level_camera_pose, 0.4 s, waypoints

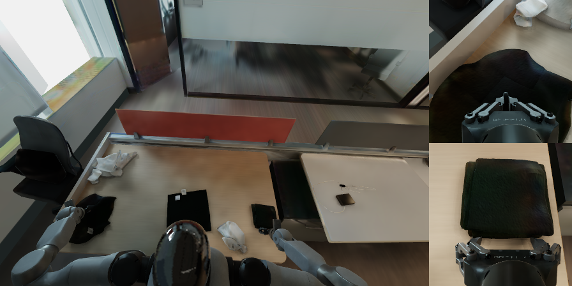R 403 1317 376, 1 91 42, 100 1 -4, 91. L -840 1261 468, -29 86 43, 85 1 53, 10. Camera 1328, 2 75 66, 100 -3 0
R601829344501591542600501496091 L290815367471586543585501553010

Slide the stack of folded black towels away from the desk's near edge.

R601829363498590543600500503090 L298801373472585545585500553000
